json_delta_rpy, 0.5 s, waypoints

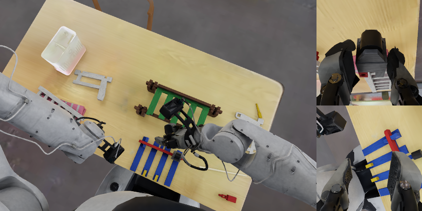R 277 59 198, -17 70 -69, 74 -37 -56, 46. L 190 310 70, 9 24 -97, -95 32 0, 36. Camera 204 42 920, 22 9 -97, 39 -92 0

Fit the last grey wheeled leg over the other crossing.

{"right": {"position": {"x": -8.8, "y": -12.9, "z": -16.2}, "rotation": {"roll": 4.7, "pitch": -12.3, "yaw": 5.3}, "grip": 0.83}, "left": {"position": {"x": 6.2, "y": -27.5, "z": 4.8}, "rotation": {"roll": -13.2, "pitch": 2.4, "yaw": 1.7}, "grip": 0.00}}
